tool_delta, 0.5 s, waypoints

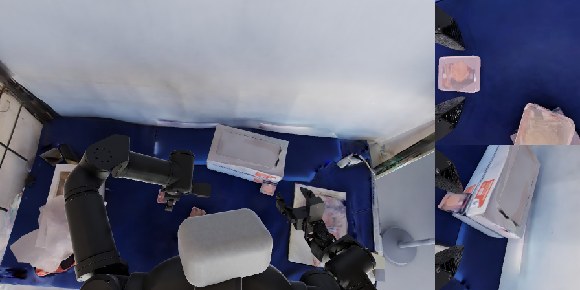R 273 1090 268, -17 57 80, 98 1 21, 78. L -185 1228 274, -23 97 2, -8 0 -100, 71. Camera 1240, 1 93 38, 100 -1 0

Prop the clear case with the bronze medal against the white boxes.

R500500500500500500501 L501501501500500500440
